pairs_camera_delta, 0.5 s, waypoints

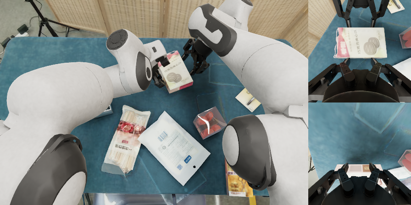R 141 -155 885, -39 48 79, 37 87 -34, 70. L 22 -111 868, 38 19 90, 37 86 -34, 70. Camera 844, 0 -37 -93

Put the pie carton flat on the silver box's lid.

R: position x=-69 y=+25 z=-35 rotation rx=-0.3 ry=+3.1 rz=+8.2 grip=+1 | L: position x=-67 y=+5 z=-28 rotation rx=-0.3 ry=+3.9 rz=+7.9 grip=+1
